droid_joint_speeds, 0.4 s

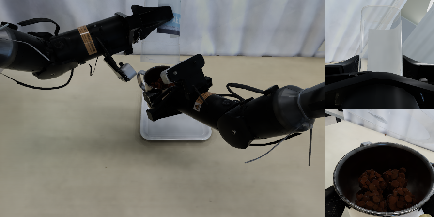R joints 38 108 -44 1 -38 -2, 381 -5 146, 73 57 -37, 62 -78 3, 79. L joints -17 112 -64 52 -65 109, 422 4 293, 44 -89 13, -77 -30 57, 67. Camera 5 3 492, 67 -2 -74, 0 -100 3

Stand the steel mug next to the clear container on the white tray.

[-0.03, 0.07, 0.06, -0.01, -0.16, 0.02, 0.61, 0.20, -0.01, 0.02, 0.11, 0.01, -0.73, 0.73]
